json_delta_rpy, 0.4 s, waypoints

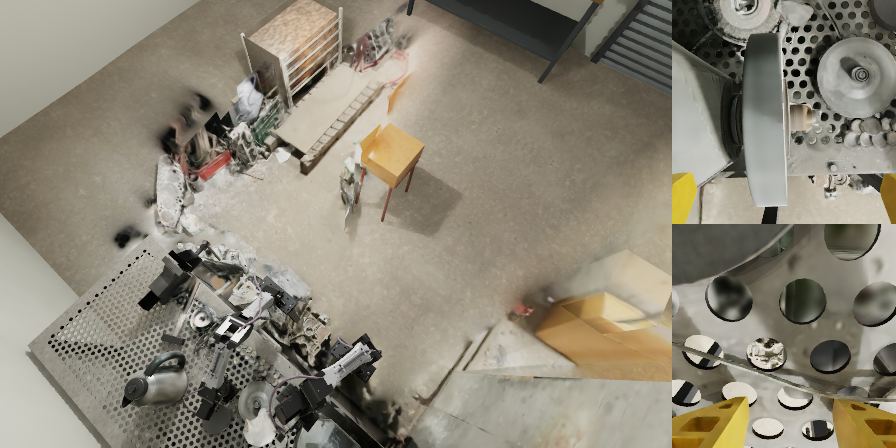R 424 -116 12, -1 0 -100, 4 -100 0, 42. L 273 170 312, 47 -2 -88, -3 -100 0, 94. Camera 78 199 1639, -31 -25 -92, -63 78 0

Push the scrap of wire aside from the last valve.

{"right": {"position": {"x": 32.4, "y": -4.2, "z": 14.5}, "rotation": {"roll": 0.4, "pitch": -1.0, "yaw": -1.0}, "grip": 0.45}, "left": {"position": {"x": 0.0, "y": 0.0, "z": 0.2}}}
